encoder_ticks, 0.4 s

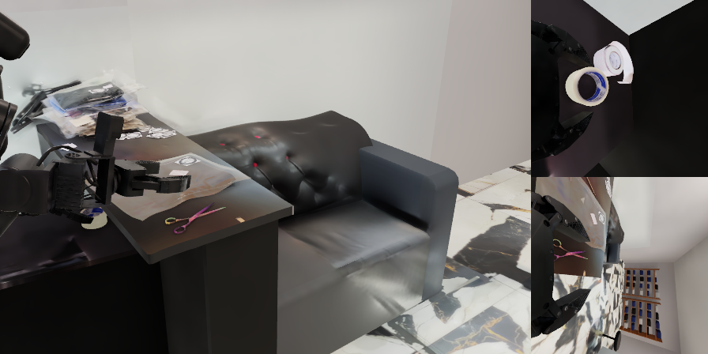R joints 26 -10 -51 -160 -33 58 37, 373 -319 494, 92 30 -26, 31 -95 1, 103. L joints 28 25 12 -70 25 -14 -20, 289 478 35, 82 -1 -57, -1 -100 1, 103. Camera 52 -1306 944, 43 80 -41, 88 -48 0
2344,1933,1471,226,1671,2704,2467,103,2370,2335,2183,1256,2335,1891,1823,103

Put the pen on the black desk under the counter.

2344,1933,1471,226,1671,2704,2467,103,2416,2339,2199,1212,2346,1897,1828,103
